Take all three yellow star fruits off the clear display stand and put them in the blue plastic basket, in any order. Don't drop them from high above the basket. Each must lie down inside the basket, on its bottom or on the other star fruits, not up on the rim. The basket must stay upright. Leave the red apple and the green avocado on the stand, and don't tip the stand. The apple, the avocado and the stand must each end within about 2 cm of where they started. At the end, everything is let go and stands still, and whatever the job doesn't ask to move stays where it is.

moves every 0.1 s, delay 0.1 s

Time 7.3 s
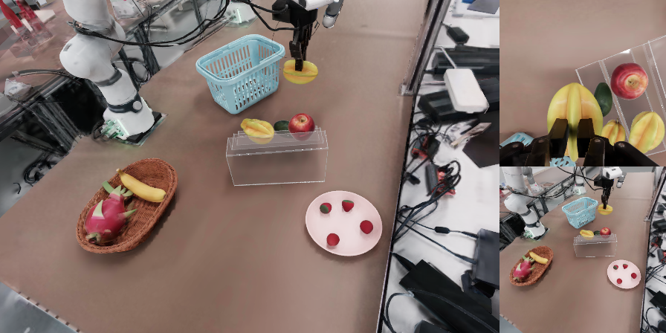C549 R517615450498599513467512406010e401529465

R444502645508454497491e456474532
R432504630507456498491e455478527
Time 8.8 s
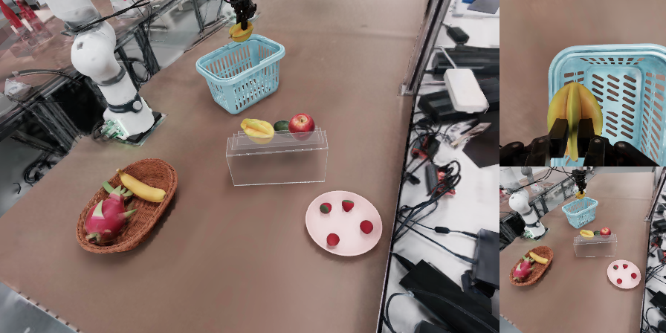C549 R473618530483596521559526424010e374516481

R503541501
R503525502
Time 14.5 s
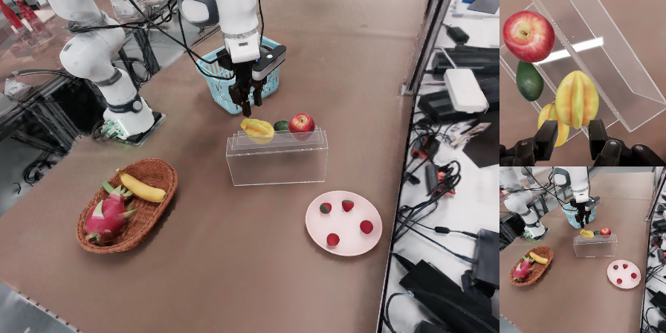C549 R480634420500600500438500421035e379518465

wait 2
R505515496
R509529493500499500500
R510534491500498500500
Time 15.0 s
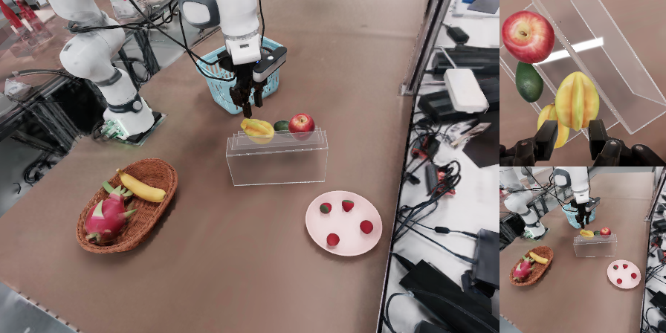C549 R481637419500600500439500421035e381519465

R506524495
R501514499
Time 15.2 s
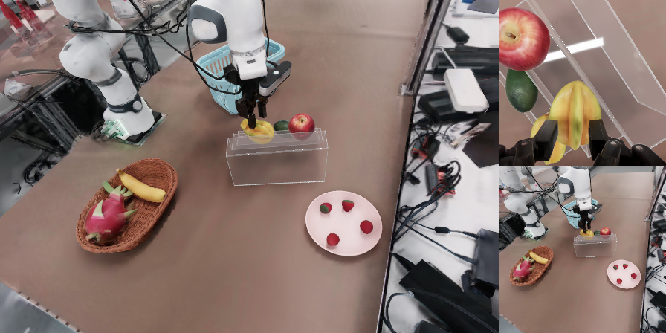C549 R483645418500600500440500420035e386521463

R499510501501500499495
R500510500500500500495
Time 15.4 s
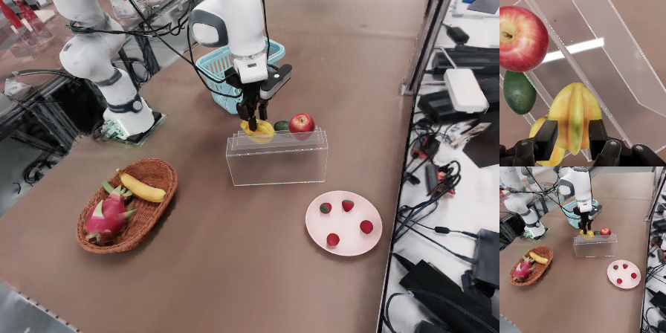C549 R483647418500600500440500420034e387521463

R501504499500500500466
R501500500500500500471
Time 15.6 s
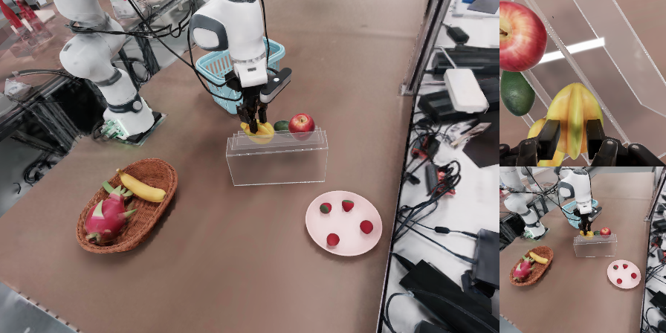C549 R483649418500600500440500420029e388522463

R500499500500500500472
R500500500500500500479
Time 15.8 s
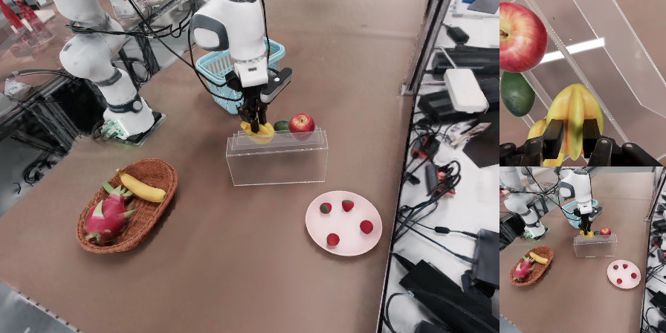C549 R483649418500600500440500420017e388522463

R500500500500500500487
R500500500500500500490
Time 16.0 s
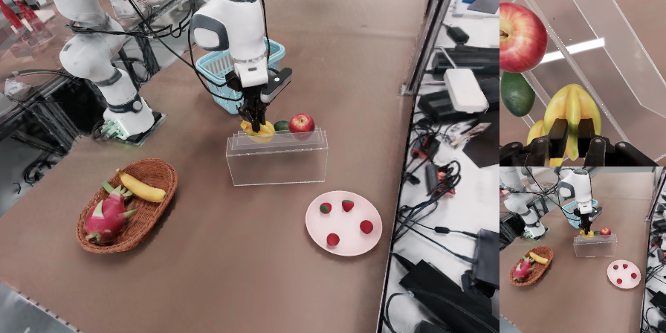C549 R483649418500600500440500420011e388522463

R500489500500500500490
R500478500500500500490
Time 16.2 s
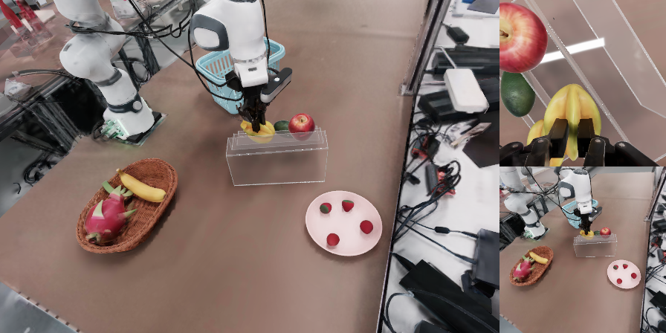C549 R483648418500600500440500420010e388521463

R498456501
R497444501
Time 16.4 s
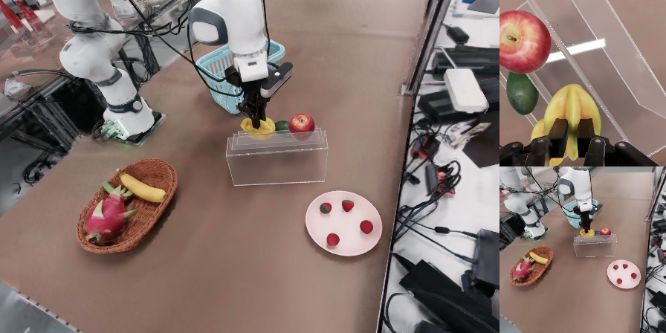C549 R484642418501600500440501420010e385520463

R497440510499495501490
R496445520498489501490
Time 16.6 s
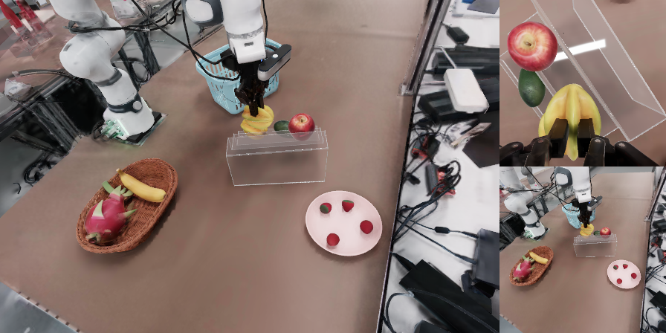C549 R483630418501600500442501419010e380518465

R497471516498492500490
R497493504
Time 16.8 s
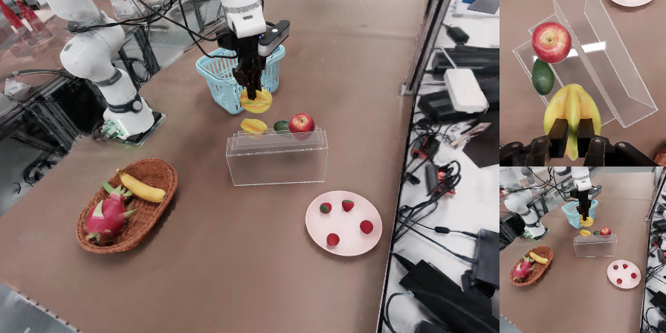C549 R483619423501600499448499415010e376517467

R498507495
R502504498
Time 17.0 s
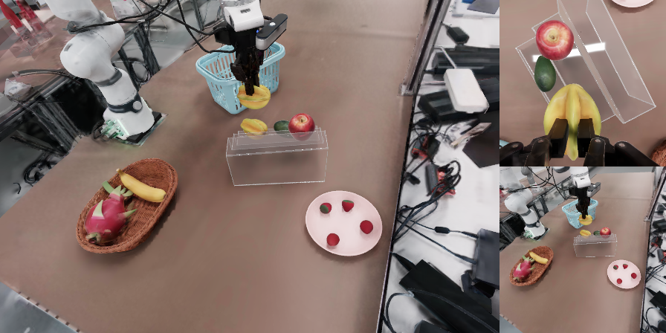C549 R482619423501600498449499414010e374516467

R501497501
R499498500
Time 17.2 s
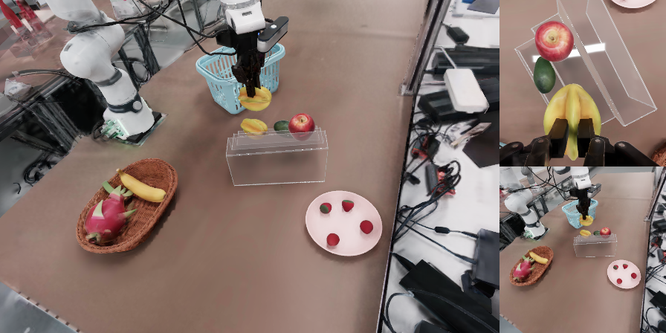C549 R483620423501600498449499414010e375517467

hold
hold
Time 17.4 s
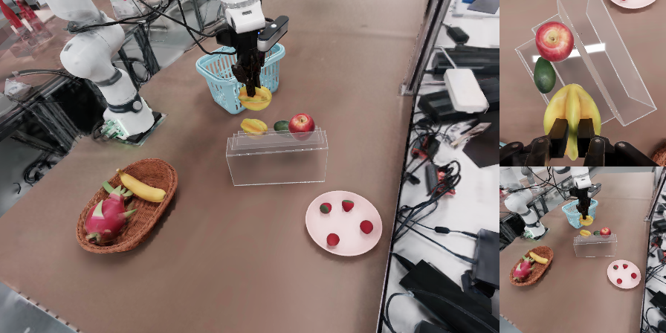C549 R483620423501600498449499414010e375516467

hold
R503499521499493501490e497499504
R511498575496473501490e489496514
R512497641491451501490e477494525
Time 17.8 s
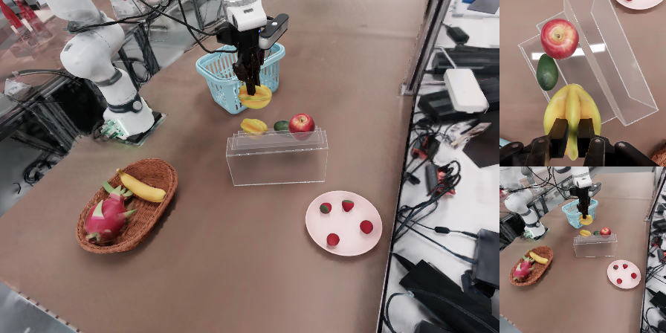C549 R484619429500600497459498409010e373516469

R504498602493468499490e481495518
R488499602492465498490e475496514
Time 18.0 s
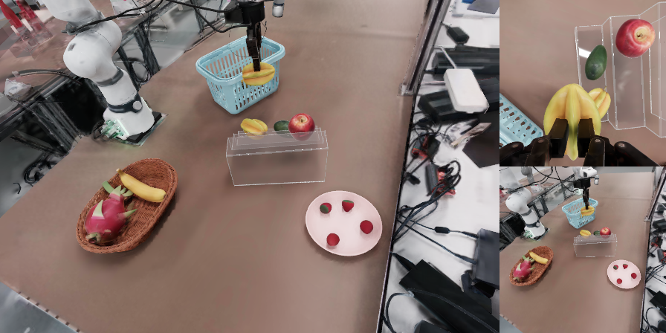C549 R486618460502600491491492401010e370515473

R476499610489446499490e471497512
R477500608491464498490e476498511
